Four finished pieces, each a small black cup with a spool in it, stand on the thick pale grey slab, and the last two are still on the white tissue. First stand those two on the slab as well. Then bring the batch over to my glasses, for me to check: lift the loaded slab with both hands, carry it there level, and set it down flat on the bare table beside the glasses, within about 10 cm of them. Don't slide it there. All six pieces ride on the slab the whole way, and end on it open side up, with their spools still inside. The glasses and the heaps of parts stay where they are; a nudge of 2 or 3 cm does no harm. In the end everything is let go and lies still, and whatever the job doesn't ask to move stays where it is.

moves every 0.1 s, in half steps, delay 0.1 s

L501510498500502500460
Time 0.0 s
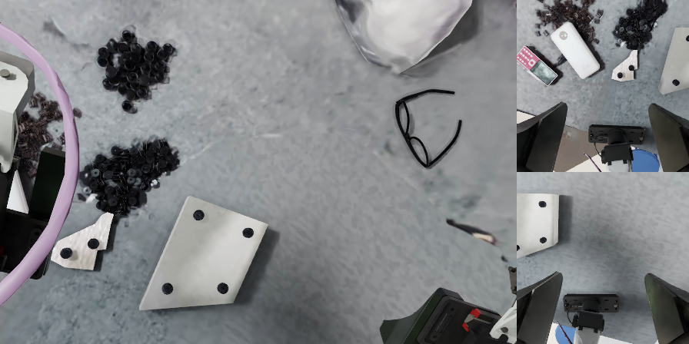C572 R579610227515588545595500470087 L471613263513588545596499473087

L502522493500502500460
L506548486498506501463
L510560476501508502486
L511540480506508500492
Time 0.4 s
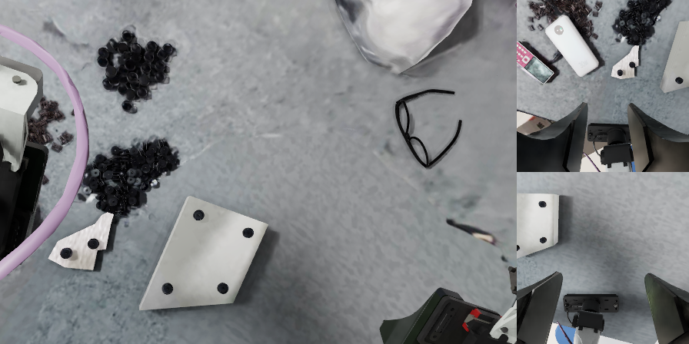C572 R579610227515588545595500470087 L471620262513591540596498473039

L512540484510510499500
L513546488513512501500
L514562484508514500500
L518566483506514500500
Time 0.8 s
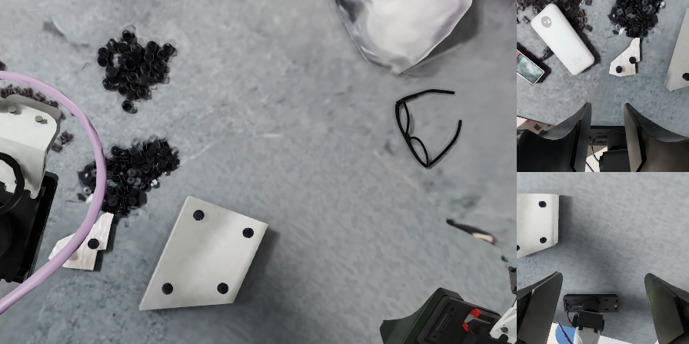C572 R579610227515588545595500470087 L472631257514592538595498470035

L517564487508514500500
L519564486508514500500
L517564487510514499500
L518566489510514499500
